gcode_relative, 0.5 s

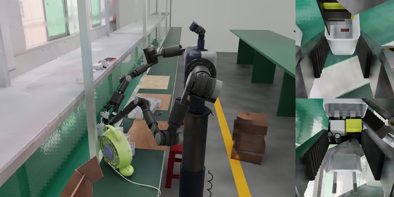R 610 17 100, 31 71 -64, -93 36 -6, 41. L 597 33 32, 66 -26 -71, -37 -93 -1, 30. Camera 84 1706 874, 13 -93 -34, -99 -14 0

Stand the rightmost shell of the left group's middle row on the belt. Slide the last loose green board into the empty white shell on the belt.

T1 G91 G1 X0.6 Y-1.1 Z-12.9 A0.0 B0.0 C0.0 S27.8
T2 G91 G1 X0.0 Y0.0 Z0.0 A0.0 B0.0 C0.0 S24.9
